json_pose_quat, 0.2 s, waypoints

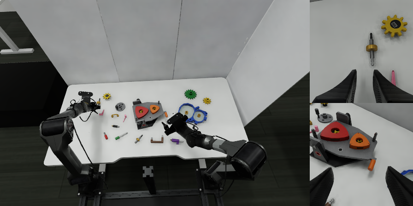R 282 -112 150, 73 46 -50, 59 -80 14, 72. L 436 369 82, 59 8 -80, -3 -99 -13, 22. Camera -154 -43 970, 56 1 -83, -2 -100 -2
{"right": {"position": [0.282, -0.112, 0.150], "rotation": [0.099, -0.812, -0.303, -0.489], "gripper": 0.072}, "left": {"position": [0.436, 0.369, 0.082], "rotation": [0.055, -0.949, 0.035, -0.309], "gripper": 0.022}}

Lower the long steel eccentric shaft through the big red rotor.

{"right": {"position": [0.277, -0.119, 0.160], "rotation": [0.108, -0.802, -0.281, -0.515]}, "left": {"position": [0.451, 0.357, 0.053], "rotation": [-0.007, -0.967, 0.016, -0.255]}}
